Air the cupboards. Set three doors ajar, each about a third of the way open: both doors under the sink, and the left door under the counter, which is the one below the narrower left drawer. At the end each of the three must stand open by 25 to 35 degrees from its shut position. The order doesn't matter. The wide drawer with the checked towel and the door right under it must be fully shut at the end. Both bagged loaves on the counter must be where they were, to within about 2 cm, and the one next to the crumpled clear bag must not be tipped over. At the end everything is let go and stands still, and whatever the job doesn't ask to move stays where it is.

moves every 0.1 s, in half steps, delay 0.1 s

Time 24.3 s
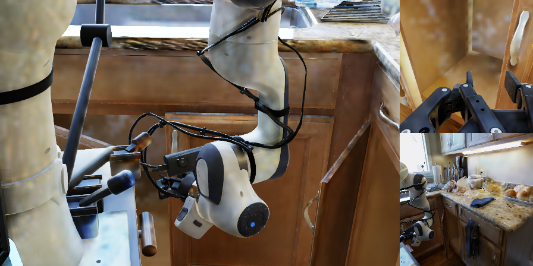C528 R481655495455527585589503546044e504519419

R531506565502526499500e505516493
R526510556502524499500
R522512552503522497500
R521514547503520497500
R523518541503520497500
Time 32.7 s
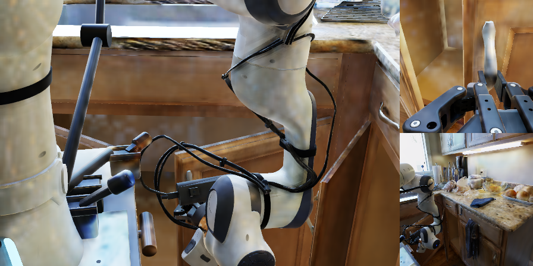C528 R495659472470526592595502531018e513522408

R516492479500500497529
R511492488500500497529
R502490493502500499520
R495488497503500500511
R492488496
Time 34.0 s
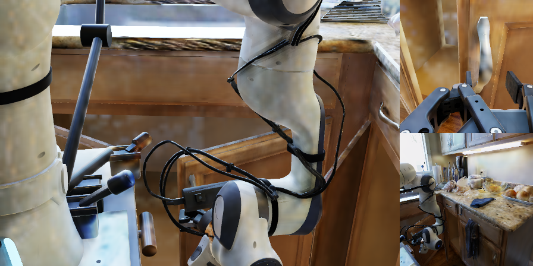C528 R498660470471527592596501530047e514522406

R514478444
R516478445
R525470430502498499518
R525464430502498499518
R523462434502498499515
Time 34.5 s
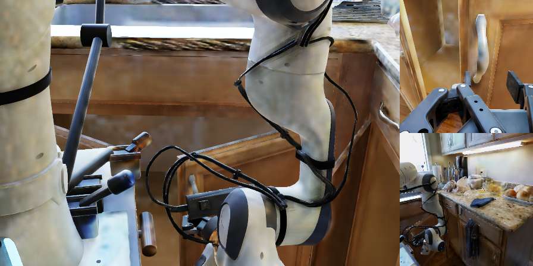C528 R501658460471526592596501529058e517520402

R516466453502498499507
R522450451502498499506
R529432444502496499506
R523440455502496499506
R518454469e506454482
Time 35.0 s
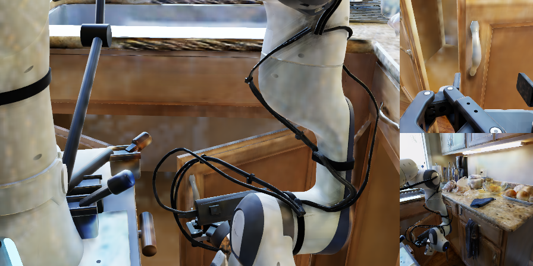C528 R505652451472526592596501529071e519516398

R507470486e504470489
R497482497
R494490499
R494494502
R495494504
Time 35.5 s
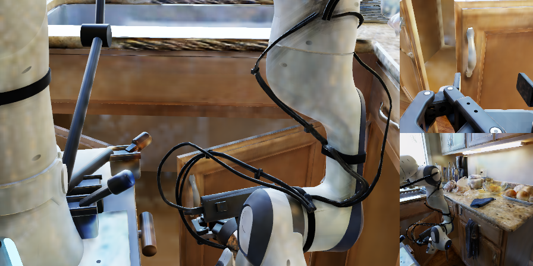C528 R507648448472526592596500529071e520511396

R497494503
R497494503
R497494503
R497494503
R497494503
R498494504
R500494503
R500496503
hold
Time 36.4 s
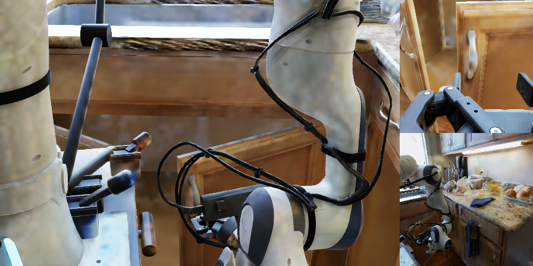C528 R507647448471526592595500530071e520511396

hold
hold
hold
hold
hold
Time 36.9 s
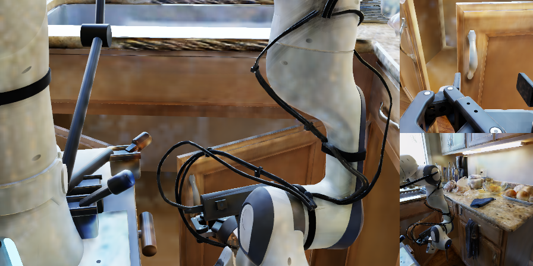C528 R506647448471526592595500530071e520511396

hold
hold
hold
hold
hold
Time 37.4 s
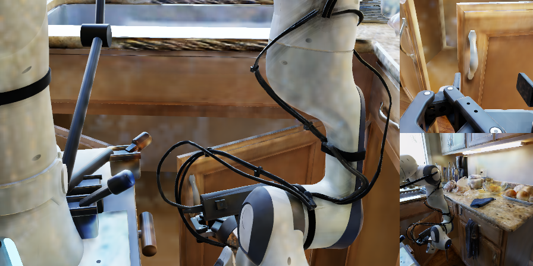C528 R506647448471526592595500530071e520511396

hold
hold
hold
hold
hold
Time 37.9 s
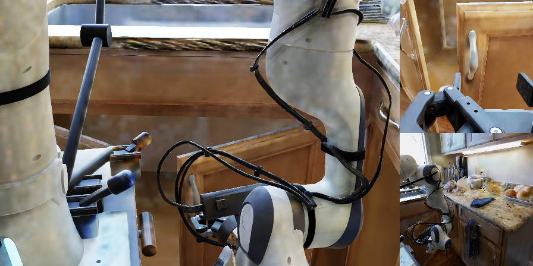C528 R506647448471526592595500530071e520511396

done
